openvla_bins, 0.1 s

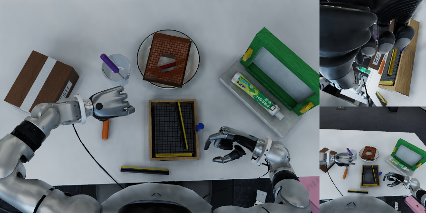R 129 118 857, -83 56 -7, 56 83 -5, 27, tips 6 -73 137, 5 -113 136, 13 -74 87, 27 -78 83, 40 -81 75. L -100 5 887, 15 4 99, 97 -18 -14, 27, tips -4 75 133, -6 116 132, 5 79 82, 19 82 79, 34 82 75. Camera 947, 0 -25 -97

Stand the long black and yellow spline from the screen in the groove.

128 128 128 128 128 128 92 128 128 128 128 128 128 128 128 128 128 128 128 128 128 128 115 134 133 115 121 142 102 128 128 128 128 128 128 128 128 128 128 128 128 128 128 128
